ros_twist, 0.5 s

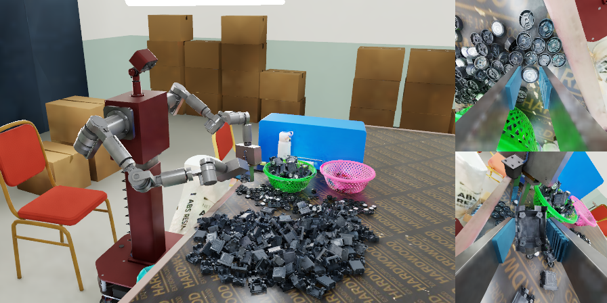R 530 -18 138, 24 84 -49, 87 3 49, 40. L 517 126 60, 11 -12 -99, -82 54 -16, 23. Camera 1034 -1616 863, -32 88 -34, 94 34 0

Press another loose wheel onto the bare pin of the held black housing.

right_twist: {linear: {x: 0.000, y: 0.000, z: 0.000}, angular: {x: 0.00, y: 0.00, z: 0.00}}
right_gripper: {position: 0.000}
left_twist: {linear: {x: -0.017, y: -0.099, z: 0.151}, angular: {x: -1.22, y: -0.23, z: 0.44}}
left_gripper: {position: 0.000}
